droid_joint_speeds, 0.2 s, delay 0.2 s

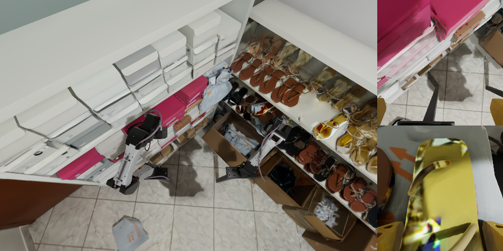R joints -39 144 75 34 24 14, 396 -719 111, 33 -79 -52, -92 -40 2, 70. L joints -25 65 92 -91 -12 -22, 200 253 480, 48 2 -88, 0 -100 -2, 94. Camera -121 64 1276, 41 0 -91, -1 -100 0

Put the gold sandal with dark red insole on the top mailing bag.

[0.00, -0.01, -0.01, 0.01, -0.02, 0.02, 0.12, 0.00, 0.00, 0.00, 0.00, 0.00, 0.00, 0.00]
